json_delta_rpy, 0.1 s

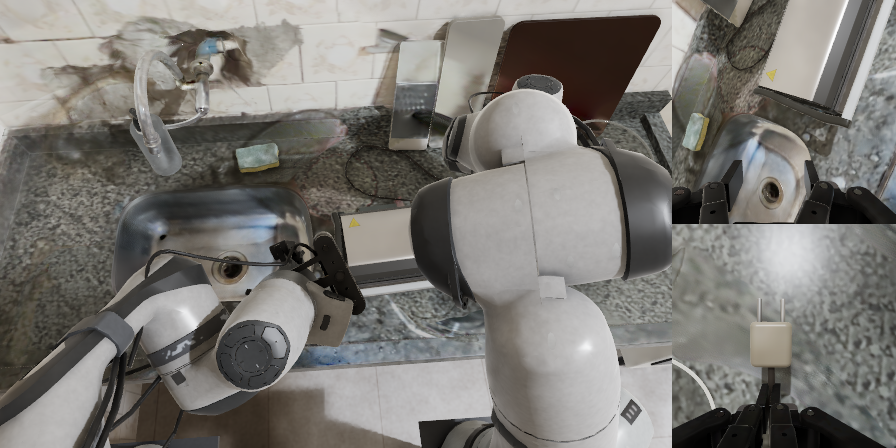R 500 -463 69, -14 -16 -98, -70 72 -2, 5. L 319 -12 231, 55 -13 -83, -79 -39 -46, 56. Camera 40 -44 973, 44 -3 -90, -7 -100 0

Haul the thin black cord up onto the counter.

{"right": {"position": {"x": -8.2, "y": -2.1, "z": -3.2}, "rotation": {"roll": -0.1, "pitch": 0.0, "yaw": -1.9}, "grip": 0.00}, "left": {"position": {"x": -2.6, "y": -9.0, "z": -6.3}, "rotation": {"roll": 0.7, "pitch": -1.0, "yaw": -1.2}}}
